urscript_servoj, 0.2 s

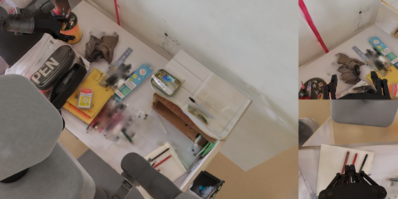R joints 71 40 -123 -120 -43 -3 61, 194 -134 50, 1 0 -100, -15 99 0, 3. L joints 30 33 -45 -112 -13 38 -60, 362 431 238, 74 -32 -59, -40 -92 -1, 72. Camera 123 -260 1218, 25 27 -93, 73 -68 0
servoj([1.2308, 0.7042, -2.1422, -2.1006, -0.7589, -0.0444, 1.0665]) # right
rq_move(245) # right
servoj([0.5214, 0.5701, -0.7929, -1.9616, -0.2270, 0.6700, -1.0424]) # left
rq_move(0) # left

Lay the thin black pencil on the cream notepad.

servoj([1.1931, 0.7760, -2.1330, -2.1188, -0.7329, 0.0634, 1.0567]) # right
rq_move(255) # right
